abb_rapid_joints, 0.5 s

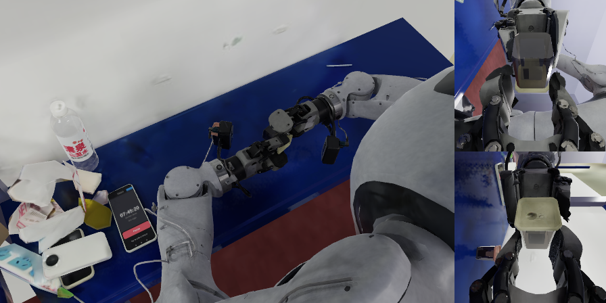R joints -80 -52 63 -88 -146 15 -55, 358 -67 151, 22 98 0, 0 0 100, 40. L joints 52 -68 -32 -66 -40 -22 -68, 318 -53 150, -23 -97 0, 0 0 100, 45. Camera 39 379 868, 41 -38 -83, -68 -73 0
T_ROB_R: MoveAbsJ [-80.0,-52.4,63.2,-88.5,-146.3,14.9,-55.2], vmax, fine, tool0;
T_ROB_R: g_MoveTo 39.6;
T_ROB_L: MoveAbsJ [51.9,-68.1,-32.1,-66.2,-40.2,-22.4,-67.7], vmax, fine, tool0;
T_ROB_L: g_MoveTo 45.2;

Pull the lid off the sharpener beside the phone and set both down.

T_ROB_R: MoveAbsJ [-77.7,-53.3,63.0,-86.1,-146.1,14.3,-55.9], vmax, fine, tool0;
T_ROB_R: g_MoveTo 0.0;
T_ROB_L: MoveAbsJ [53.5,-66.6,-31.7,-69.6,-39.6,-22.1,-66.3], vmax, fine, tool0;
T_ROB_L: g_MoveTo 0.0;
